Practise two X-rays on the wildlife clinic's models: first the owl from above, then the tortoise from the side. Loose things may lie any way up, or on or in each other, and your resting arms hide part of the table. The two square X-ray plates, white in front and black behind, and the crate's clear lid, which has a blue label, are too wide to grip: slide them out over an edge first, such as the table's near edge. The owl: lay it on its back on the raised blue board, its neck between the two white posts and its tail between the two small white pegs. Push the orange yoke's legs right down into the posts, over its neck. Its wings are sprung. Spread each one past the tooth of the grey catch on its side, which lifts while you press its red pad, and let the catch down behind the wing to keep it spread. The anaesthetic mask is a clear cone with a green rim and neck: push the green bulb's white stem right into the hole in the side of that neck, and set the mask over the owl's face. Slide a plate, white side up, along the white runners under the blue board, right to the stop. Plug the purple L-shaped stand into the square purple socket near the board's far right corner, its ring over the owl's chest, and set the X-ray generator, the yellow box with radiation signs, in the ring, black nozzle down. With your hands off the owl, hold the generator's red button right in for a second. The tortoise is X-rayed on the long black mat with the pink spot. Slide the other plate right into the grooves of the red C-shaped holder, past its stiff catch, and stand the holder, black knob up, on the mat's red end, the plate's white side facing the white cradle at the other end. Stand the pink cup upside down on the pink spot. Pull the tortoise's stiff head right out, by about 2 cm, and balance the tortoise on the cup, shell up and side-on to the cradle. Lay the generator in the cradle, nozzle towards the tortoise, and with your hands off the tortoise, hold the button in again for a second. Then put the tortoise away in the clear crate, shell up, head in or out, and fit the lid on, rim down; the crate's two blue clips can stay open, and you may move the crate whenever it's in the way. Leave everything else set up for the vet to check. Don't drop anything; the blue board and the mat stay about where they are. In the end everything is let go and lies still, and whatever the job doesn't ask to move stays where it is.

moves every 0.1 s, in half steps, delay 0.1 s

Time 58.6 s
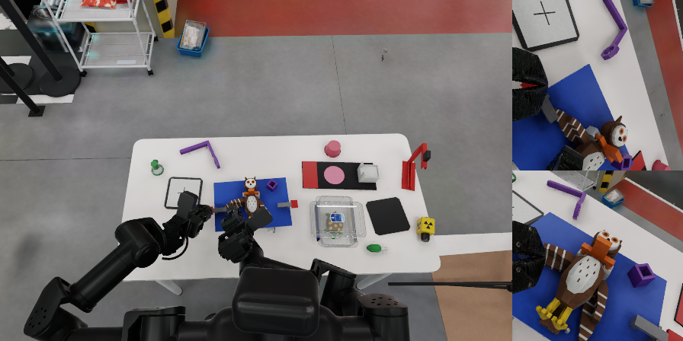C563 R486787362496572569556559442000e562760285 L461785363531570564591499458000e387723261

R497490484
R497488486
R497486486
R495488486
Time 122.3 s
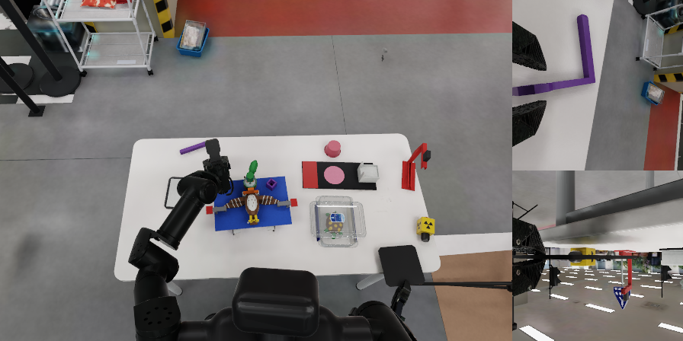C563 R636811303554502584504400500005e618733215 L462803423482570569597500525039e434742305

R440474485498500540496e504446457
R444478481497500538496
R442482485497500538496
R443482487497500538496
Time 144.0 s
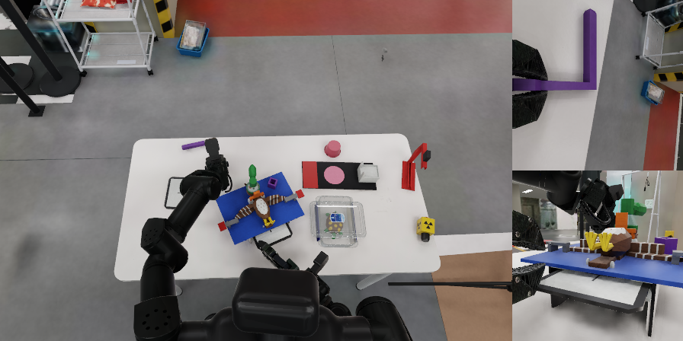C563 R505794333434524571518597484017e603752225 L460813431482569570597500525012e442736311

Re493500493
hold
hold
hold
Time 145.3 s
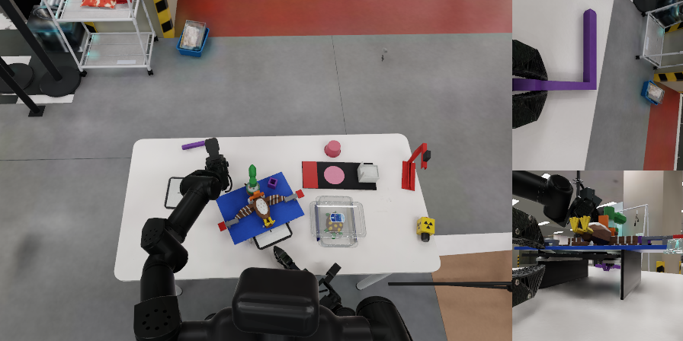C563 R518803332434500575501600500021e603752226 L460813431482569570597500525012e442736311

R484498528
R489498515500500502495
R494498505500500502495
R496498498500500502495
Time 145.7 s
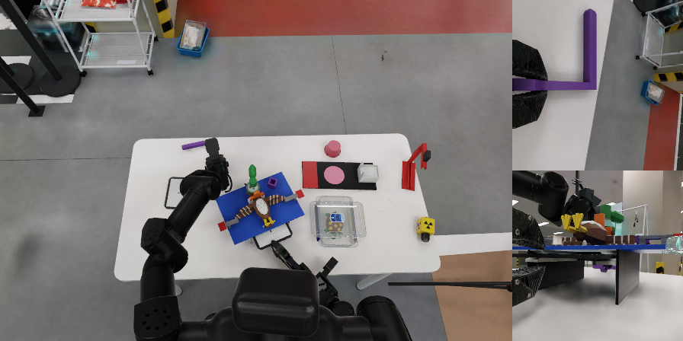C563 R517803336434500575501600501019e601754229 L460813431482569570597500525012e442736311

R496498498500500502495
R496498498500498502495
R498498500500498500495
R500498502500500500495
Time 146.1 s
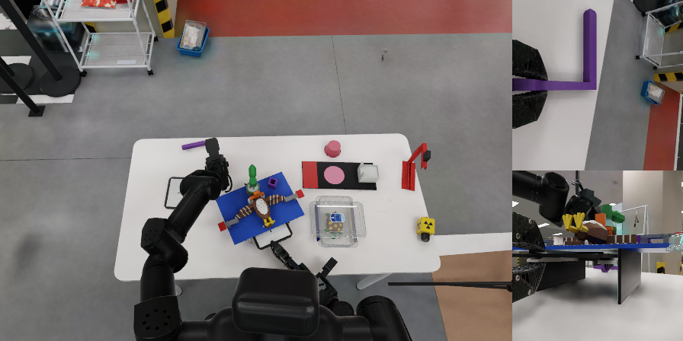C563 R516803336434500575500600500014e601755229 L460813431482569570597500525012e442736311

R500500500500500500495
R500500500500500500495
R500500500500500500495
R500500500500500500495
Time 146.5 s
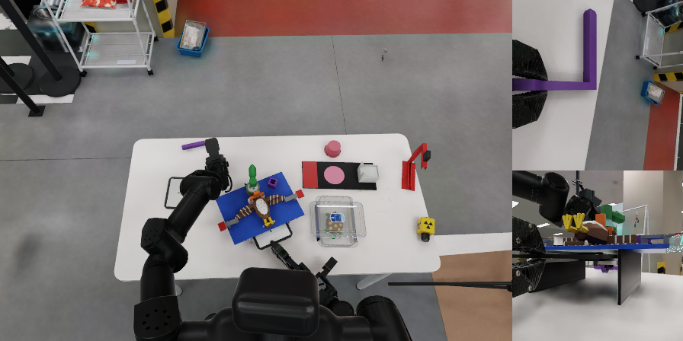C563 R516803336434500575500600500006e601755229 L460813431482569570597500525012e442736311

hold
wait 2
R500502500500500500508
hold
R497502506
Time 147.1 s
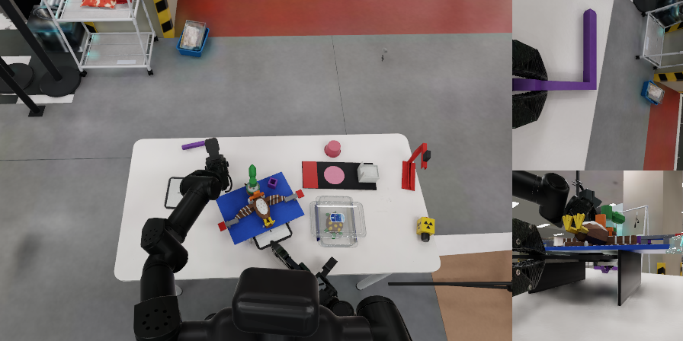C563 R516802336434499575500600501005e601755229 L460813431482569570597500525012e442736311

R495500512
R493500517
R492502519
R495502512
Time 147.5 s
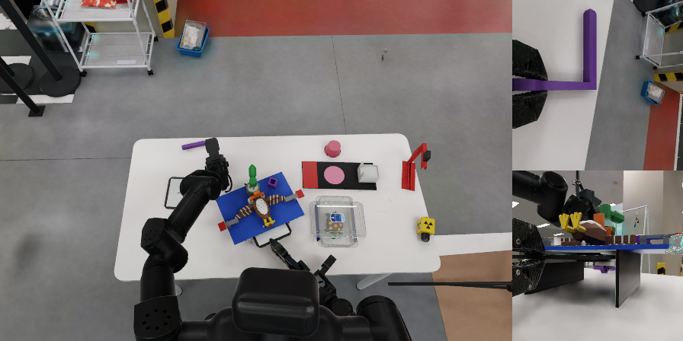C563 R515802339434499575500600501005e600756231 L460813431482569570597500525012e442736311

R495500511
R495502511
R495502511
R495502511
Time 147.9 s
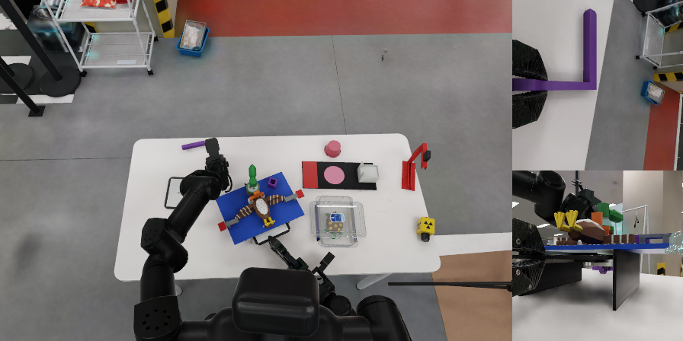C563 R514802341434499575500600501005e600756232 L460813431482569570597500525012e442736311

R493502513
R495502511
R497502506
hold
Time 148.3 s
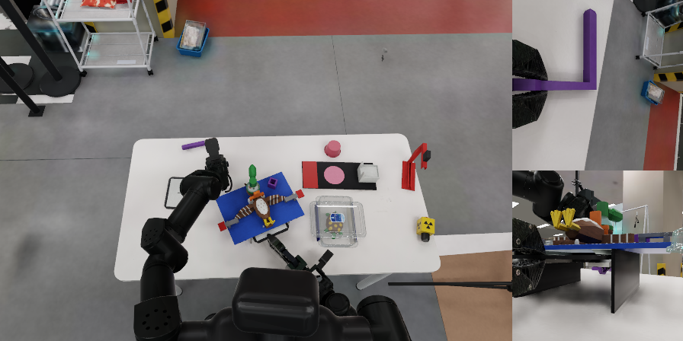C563 R513802343434499575500600501005e599757234 L460813431482569570597500525012e442736311

hold
hold
hold
R500502502500500500490
hold
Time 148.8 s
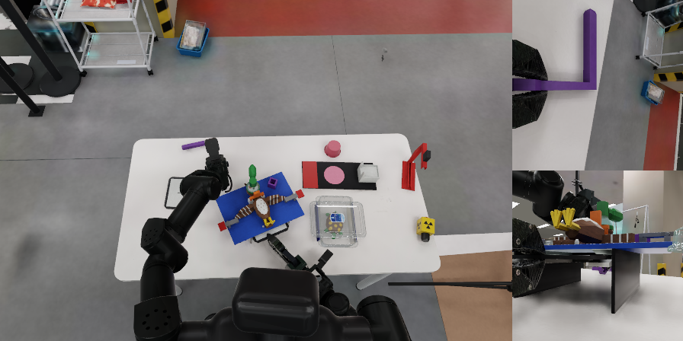C563 R513802343434499575500600501005e598758234 L460813431482569570597500525012e442736311

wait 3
R490502499500508500496
R478502500500516500496
R470500499498518500496
R467500495498516500496
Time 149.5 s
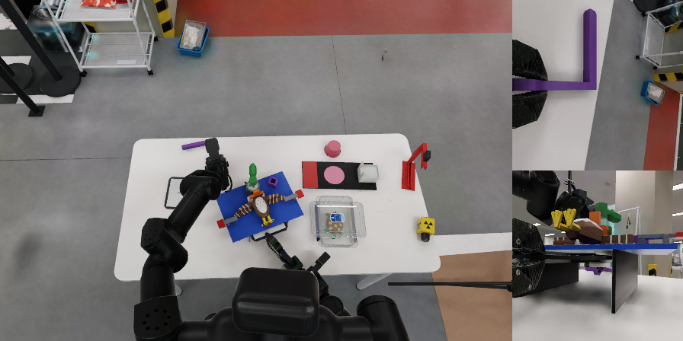C563 R511802344439499579500600502005e593759231 L460813431482569570597500525012e442736311

R465500495498516500496
R463502495498516502496
R463502495498516502496e457508496
R463502495498516502496e462508501
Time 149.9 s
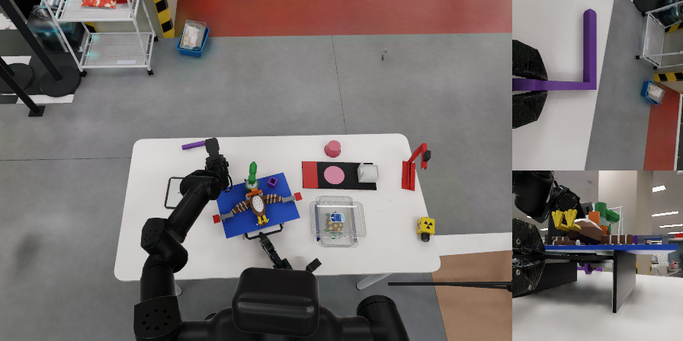C563 R506802344450499587501600501005e583760228 L460813431482569570597500525012e442736311

R461502495498512502496
R466502497500510502496
R472502497500508500496
R480502496e500506518
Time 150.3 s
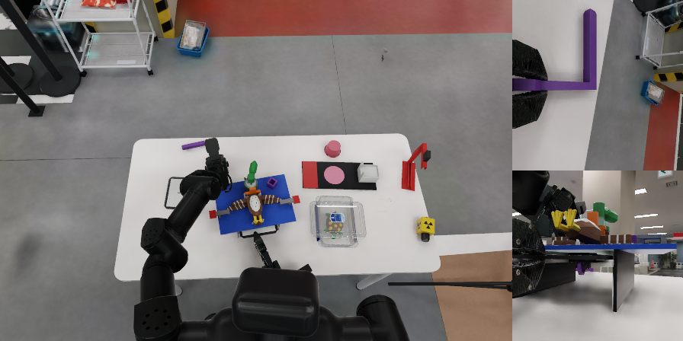C563 R501802345459499591500600501005e576762228 L460813431482569570597500525012e442736311

R482502496498504502496e508508523
R480500496500504500496
R476502498500506500496
R476502498500506500496
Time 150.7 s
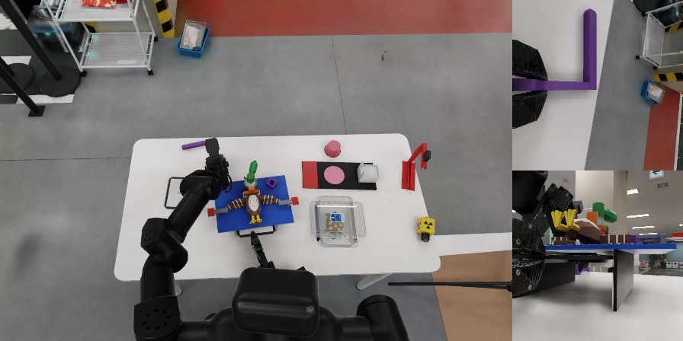C563 R499802345464499593500600501005e574763231 L460813431482569570597500525012e442736311

R484502495e495504514
R489502495e509504513
R491500495
R491502495
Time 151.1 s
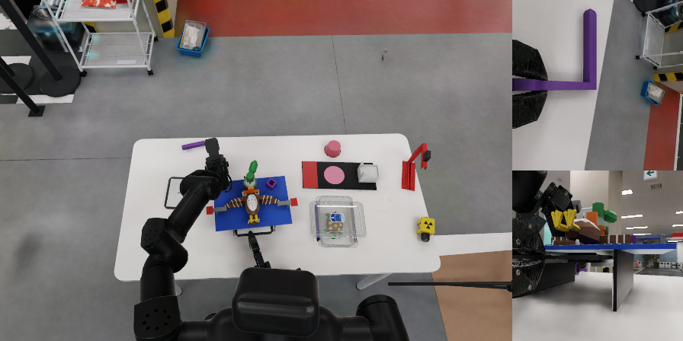C563 R497802346467499594500600501005e571763232 L460813431482569570597500525012e442736311

R493502495
R493502495
R493502495
R493502495
R493502495
R493502495
R496502496
hold
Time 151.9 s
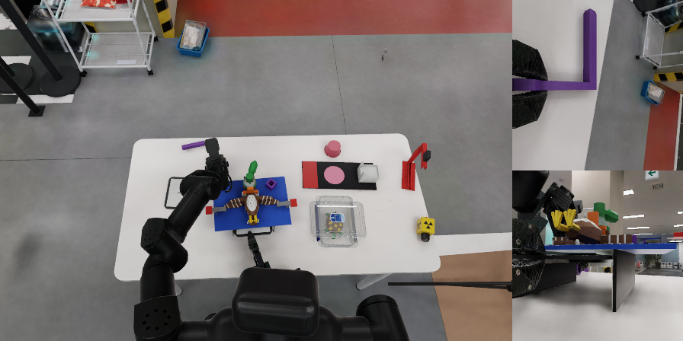C563 R497802346466499594500600501005e572763232 L460813431482569570597500525012e442736311

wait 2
R500500498498500500520
R500500498498500500520
R504500502500500500517
R511494509502502500507
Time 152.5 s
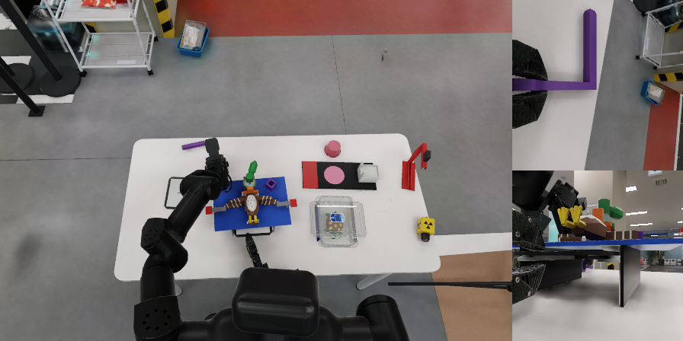C563 R495803344464501593500600499019e572763232 L460813431482569570597500525012e442736311

R511494509
R507494507
R504496504
hold
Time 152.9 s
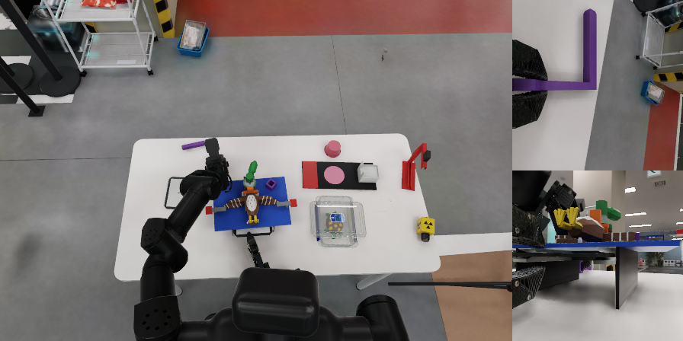C563 R496803345465500594500600500023e572763232 L460813431482569570597500525012e442736311

hold
hold
R507500487500494500500
R512500477500490500500
R513504471500488500500
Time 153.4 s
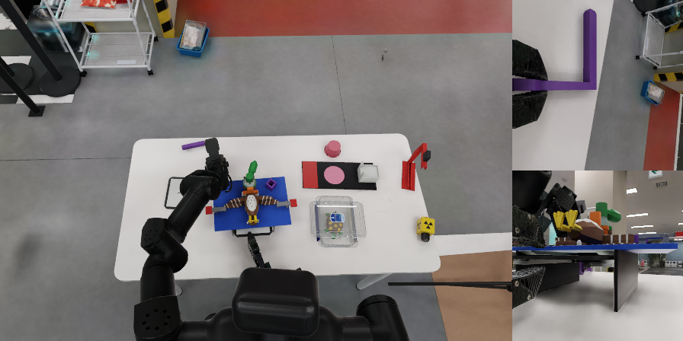C563 R497802344463500593500600500023e574763232 L460813431482569570597500525012e442736311

R506502481500492500500e537498511
R505502486500494500500e533500515
R499496486502492500500
R503498484502492500500
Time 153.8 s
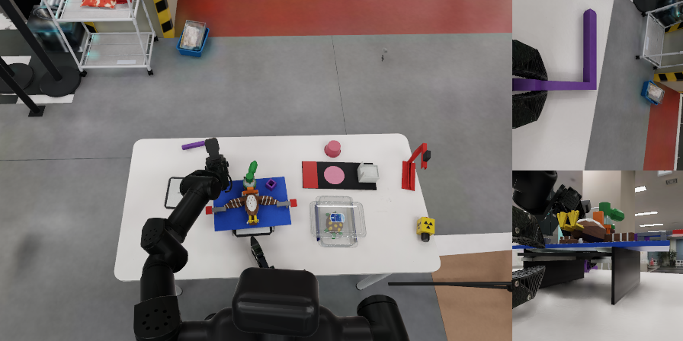C563 R499803340458500591500600500023e582762233 L460813431482569570597500525012e442736311

R505498484500492500500
R505500484500492500500
R502502482500494500500
R501502488
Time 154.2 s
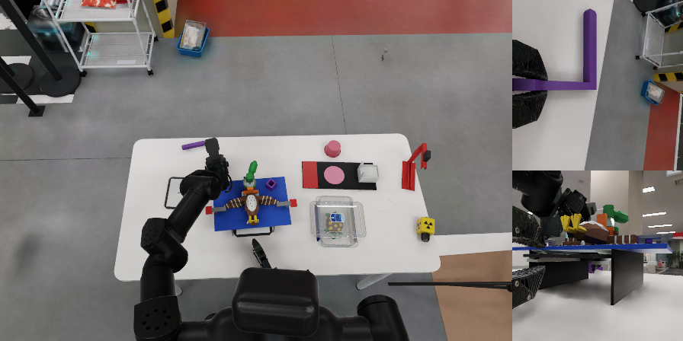C563 R500803338454500589501600501023e586761233 L460813431482569570597500525012e442736311

R497500492e511500507
R496498496e509500507
R496498498
R496498498
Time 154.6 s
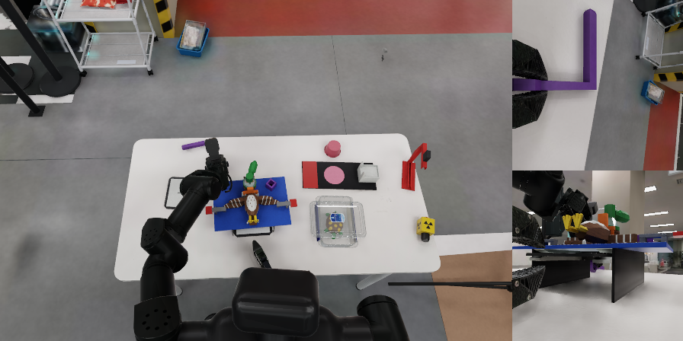C563 R501803337454500589501600500023e588761233 L460813431482569570597500525012e442736311

R496498498
R498500498
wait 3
R536476495 L503464488
R570452492 L504426478500500498490
R582454501496492496500 L516406482501506488490
R571464512493486493500 L529410487502508480490
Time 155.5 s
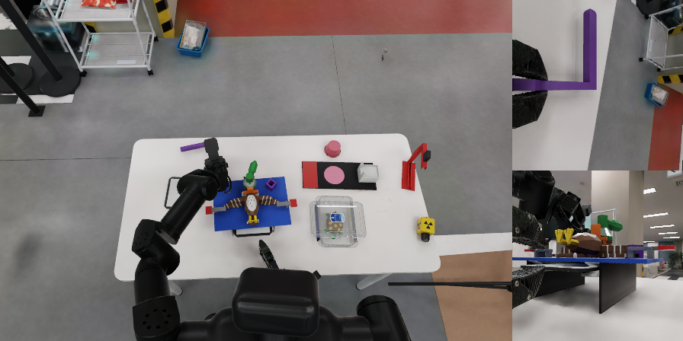C563 R508797336452500588500600500023e597757232 L460807426483571568597499525012e435737309

R564466518495486492500 L527424486502508480490
R554472521493484491500 L530430481500508478490
R551478526491480489500 L532428477500510474490
R549476530493480489500 L530430481502508476490
